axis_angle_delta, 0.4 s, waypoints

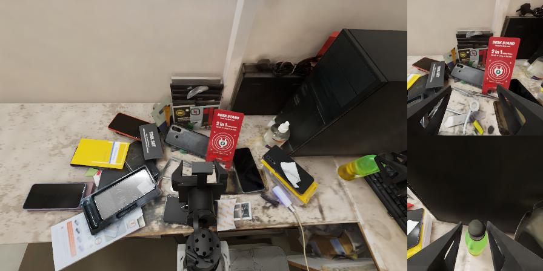R 437 -290 161, 93 14 -34, 15 -99 -1, 47. L 447 239 130, 93 -2 -36, -2 -100 -1, 89. Camera 289 261 586, 48 -8 -88, -5 -100 6

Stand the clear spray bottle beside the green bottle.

right position: -4.2 0.2 3.4; rotation: 0.08 0.99 0.11 0.4; gripper: 4.3
